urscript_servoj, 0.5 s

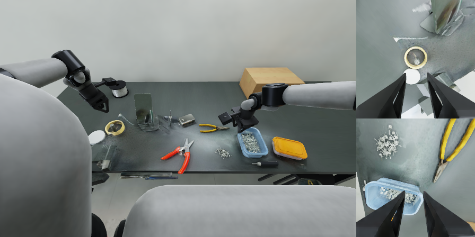R joints -67 56 -82 -104 -4 25 -58, 461 -208 81, 2 0 -100, 97 24 2, 36. L joints -57 64 -52 -86 24 52 -55, 520 400 154, 14 -11 -98, -64 -77 0, 42. Torso joints 567. Base. Camera 65 59 561, 69 1 -72, 0 -100 -1
servoj([-1.1658, 0.9737, -1.4233, -1.8083, -0.0772, 0.4346, -1.0182]) # right
rq_move(153) # right
servoj([-0.9936, 1.1236, -0.9047, -1.4949, 0.4181, 0.9087, -0.9665]) # left
rq_move(137) # left
set_torso([0.567])
set_base([0.000, 0.000, 0.0000])

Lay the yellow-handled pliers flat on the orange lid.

servoj([-1.1380, 0.7748, -1.3540, -1.7220, -0.0293, 0.6733, -1.0374]) # right
rq_move(53) # right
rq_move(135) # left
set_base([0.000, 0.000, 0.0004])
